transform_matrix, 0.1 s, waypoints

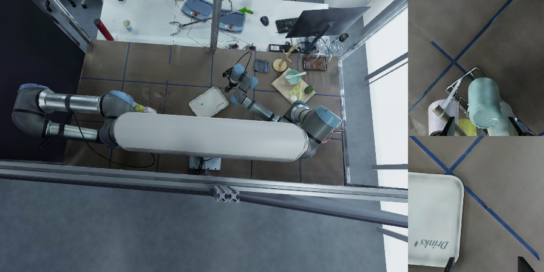R 540 -179 121, 0 1 -100, 69 -72 0, 87. L 186 496 195, 20 13 -97, -69 72 -5, 77. Camera -145 16 1581, 18 1 -98, 6 -100 1
right matrix: 0.721 0.693 -0.001 0.540 0.693 -0.721 0.005 -0.179 0.003 -0.005 -1.000 0.121; gripper: 0.087
left matrix: -0.697 -0.687 0.205 0.186 -0.677 0.725 0.129 0.496 -0.237 -0.048 -0.970 0.195; gripper: 0.077

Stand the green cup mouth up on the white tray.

right matrix: 0.722 0.692 -0.003 0.540 0.692 -0.722 -0.003 -0.179 -0.004 0.000 -1.000 0.120; gripper: 0.088
left matrix: -0.699 -0.684 0.207 0.185 -0.673 0.728 0.134 0.498 -0.242 -0.046 -0.969 0.193
